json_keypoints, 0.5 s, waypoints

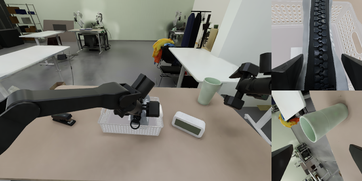R 475 -425 196, 84 -3 -54, -48 40 -78, 86. L 418 -17 94, 60 -25 -76, -22 -97 15, 57. Camera 33 13 468, 83 -2 -56, -1 -100 1
{"right": {"points": [373.7, -420.6, 260.4, 500.4, -446.0, 237.5, 449.5, -403.6, 154.7]}, "left": {"points": [346.0, 13.3, 185.1, 409.9, -53.5, 99.6, 426.4, 20.3, 88.4]}}

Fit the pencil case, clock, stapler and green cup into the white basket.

{"right": {"points": [381.6, -422.3, 248.8, 505.7, -457.1, 224.2, 462.6, -396.0, 149.0]}, "left": {"points": [336.5, -23.0, 177.5, 409.6, -70.0, 91.0, 414.3, -20.2, 82.8]}}
